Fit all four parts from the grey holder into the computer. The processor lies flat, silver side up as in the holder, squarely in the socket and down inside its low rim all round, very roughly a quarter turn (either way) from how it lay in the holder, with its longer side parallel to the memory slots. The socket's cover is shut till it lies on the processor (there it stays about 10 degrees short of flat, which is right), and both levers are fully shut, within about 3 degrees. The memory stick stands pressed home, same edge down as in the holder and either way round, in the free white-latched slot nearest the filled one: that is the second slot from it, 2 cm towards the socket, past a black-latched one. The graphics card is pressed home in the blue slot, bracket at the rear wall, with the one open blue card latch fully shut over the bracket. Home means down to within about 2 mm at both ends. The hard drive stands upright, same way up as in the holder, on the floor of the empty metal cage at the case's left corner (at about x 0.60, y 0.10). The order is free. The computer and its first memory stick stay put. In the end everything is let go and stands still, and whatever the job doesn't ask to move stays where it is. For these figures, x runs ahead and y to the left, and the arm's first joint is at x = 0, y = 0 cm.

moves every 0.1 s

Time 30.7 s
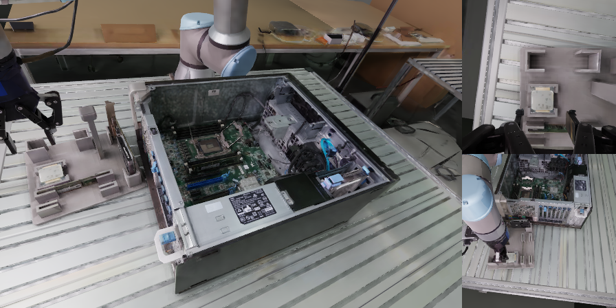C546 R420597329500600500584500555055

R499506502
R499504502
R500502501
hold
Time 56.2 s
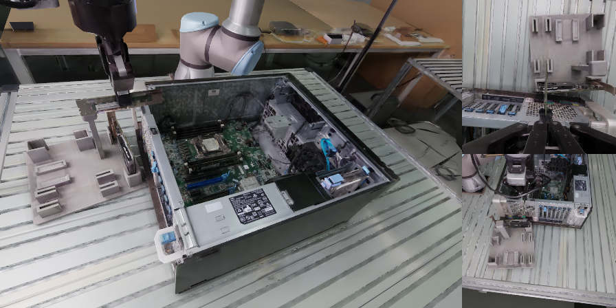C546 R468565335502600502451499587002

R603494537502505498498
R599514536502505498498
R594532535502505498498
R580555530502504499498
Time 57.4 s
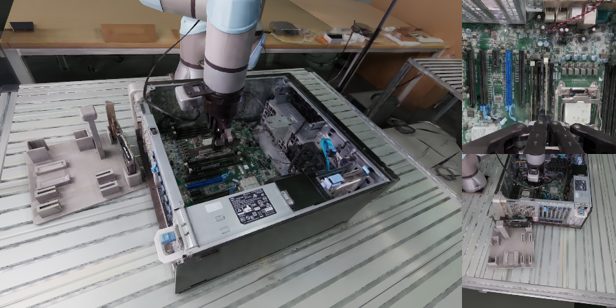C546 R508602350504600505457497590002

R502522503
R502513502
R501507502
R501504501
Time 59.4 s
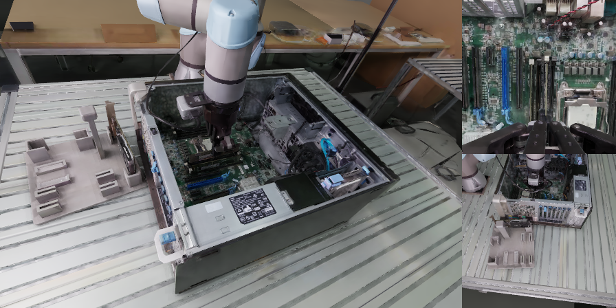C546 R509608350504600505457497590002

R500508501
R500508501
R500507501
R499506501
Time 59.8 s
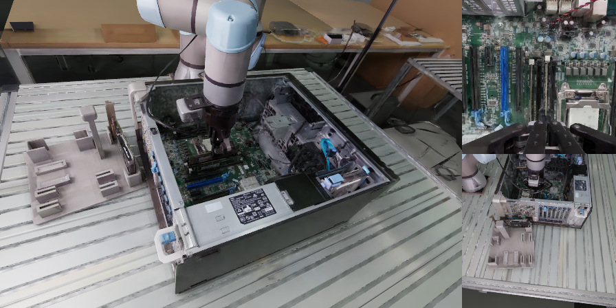C546 R509609350504600505457497590002

R498505500
R498504500500500501498
R498504500499500502498
R498503501499500503498
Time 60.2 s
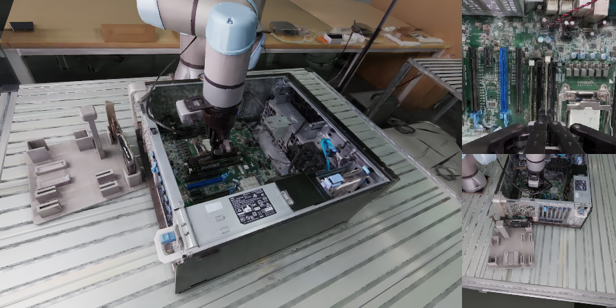C546 R508610350504600505457497590002

R499503501498500504498
R500503501498500504498
R500503501498500504498
R500503501499500503498
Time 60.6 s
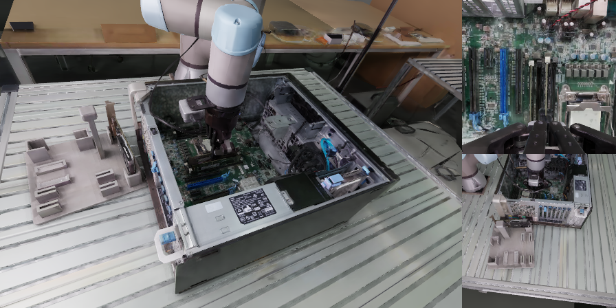C546 R508611350500600503457497590002

R500502501
R500502501
R500502501
R500502501
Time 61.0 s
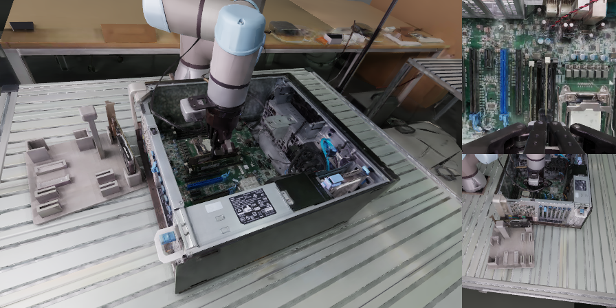C546 R508611350499600502457497590002

R500502501
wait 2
R500498501
R500494501
R501490502
R501486501501500499498
R501490501
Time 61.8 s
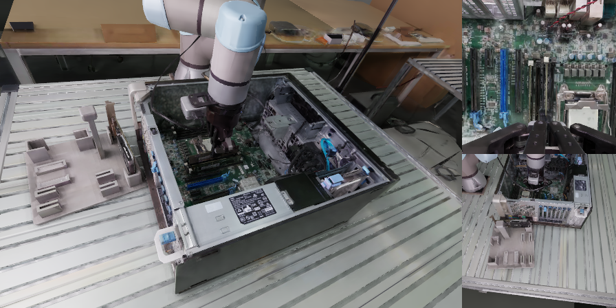C546 R508609350499600503457497590002

R501496500
hold
hold
hold
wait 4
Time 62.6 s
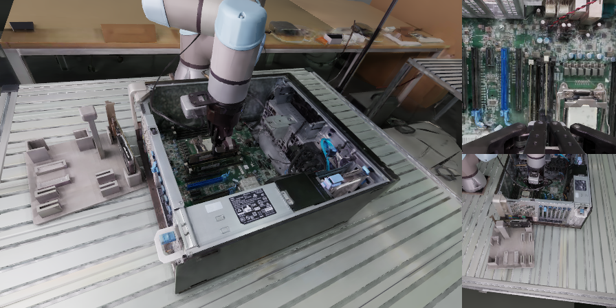C546 R508608350500600504457497590002

hold
R499500500
R499501500
R499503500
R500504501
R500505501
R500506502
R499505501
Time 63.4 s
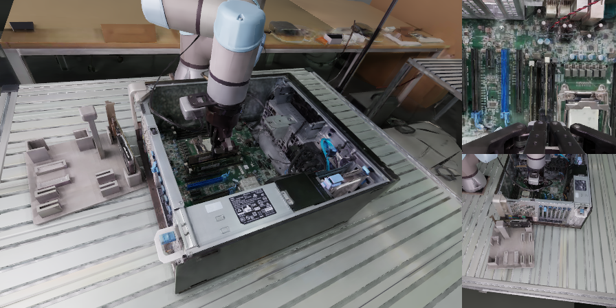C546 R508609350500600503457497590002

R498504501
R498503501
R499503501499500501498
R500503501
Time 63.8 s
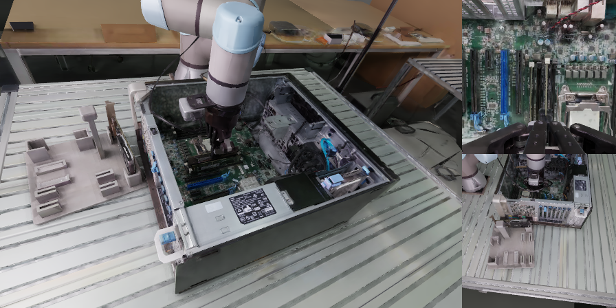C546 R508610350500600503457497590002

R500503501498500503498
R501503502498500504498
R501503502498500504498
R501502502499500503498
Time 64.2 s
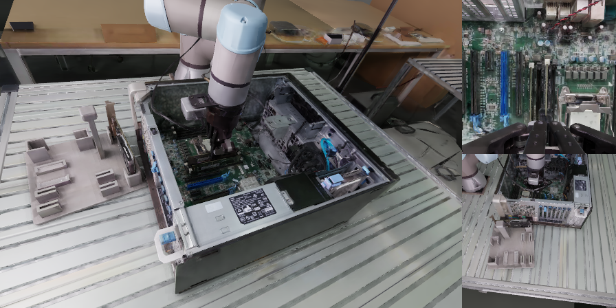C546 R508610350497600501458498591002

R501502502
R501501502
R501501502
R501501502
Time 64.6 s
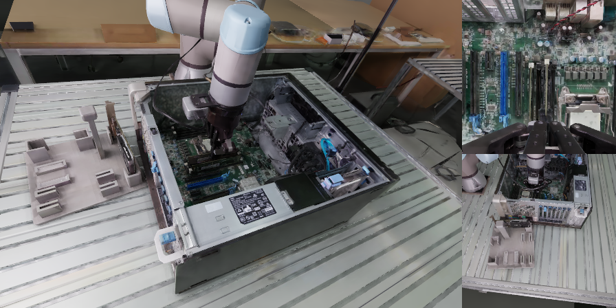C546 R508610350496600501458498591002

R501501501
hold
hold
hold
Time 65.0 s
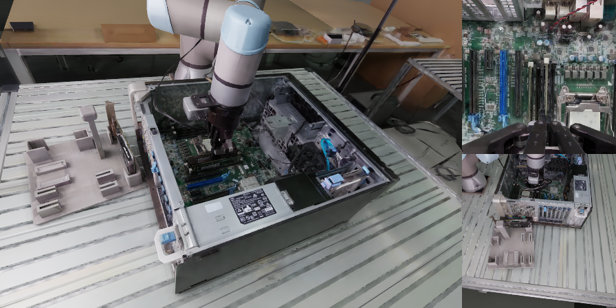C546 R508611350496600501458498591002

hold
R500497500
R500493500
R500488500502500495498
R501484500504500491498
R501488499503500491498
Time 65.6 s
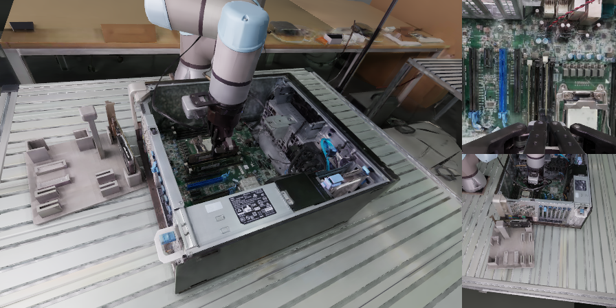C546 R508609351499600503457497590002

R501494499502500493498
R500497499501500496498
hold
hold
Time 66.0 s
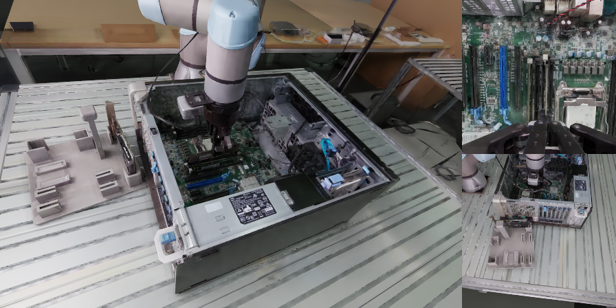C546 R509608351504600505457497590002

R499499498
R499499498
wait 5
R500502501
R500503501501499500498
R500505501
R500507502
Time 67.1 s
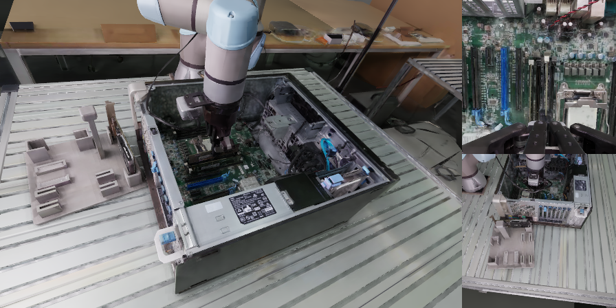C546 R508608350504600505457497590002

R500507501
R500506501
R499505501
R498504501
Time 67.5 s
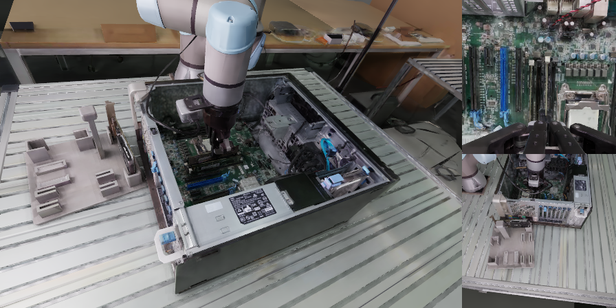C546 R508610350504600505457497590002

R498503501500500501498
R499503501
R499503501499500503498
R500503501498500504498
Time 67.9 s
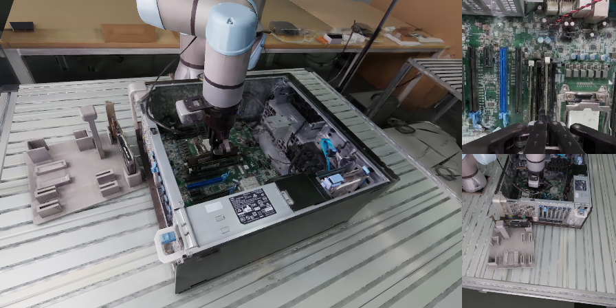C546 R508610350503600505456497590002

R500503501498500504498
R500503501498500505498
R500502501499500503498
hold
